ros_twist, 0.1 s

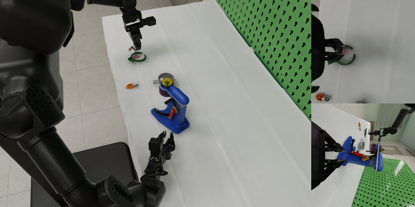R 432 -112 75, 53 83 -17, 85 -51 14, 21. L 416 526 66, 9 1 -100, 15 -99 1, 18. Camera 242 -662 1050, 14 60 -79, 97 -23 0

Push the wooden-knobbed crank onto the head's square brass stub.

right_twist: {linear: {x: 0.000, y: 0.000, z: 0.000}, angular: {x: 0.00, y: 0.00, z: 0.00}}
right_gripper: {position: 0.022}
left_twist: {linear: {x: 0.029, y: -0.173, z: 0.025}, angular: {x: 0.37, y: -0.32, z: -0.36}}
left_gripper: {position: 0.005}
